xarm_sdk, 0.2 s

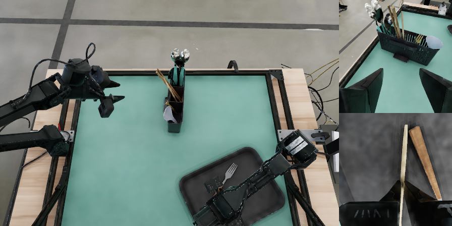R -211 -173 25, 8 -15 -99, 90 43 0, 4. L 156 206 221, 30 -75 -58, -93 -38 1, 50. Camera -298 21 1016, 42 0 -91, 0 -100 -1
right.set_servo_cartesian([-210.8, -172.9, 24.6, 179.8, 9.8, 115.3])
right.set_gripper_position(44)
left.set_servo_cartesian([156.2, 205.9, 221.2, 179.4, -54.3, -67.3])
left.set_gripper_position(532)

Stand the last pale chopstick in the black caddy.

right.set_servo_cartesian([-210.8, -172.9, 40.3, 179.7, 9.9, 115.3])
right.set_gripper_position(0)
left.set_servo_cartesian([156.3, 206.0, 221.2, 179.4, -54.2, -67.2])
left.set_gripper_position(535)
